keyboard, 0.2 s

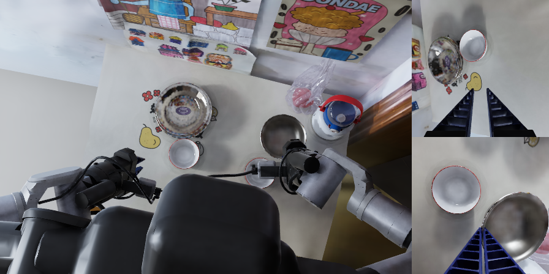R 208 1355 160, -22 95 23, -7 -25 96, 5. L -167 1319 141, 45 84 31, -25 45 -86, 23. Camera 1435, 0 99 16, 100 0 0

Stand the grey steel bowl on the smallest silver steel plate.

R> a6 r7 w1 x5 L> a4 r5 s5 k1 z3
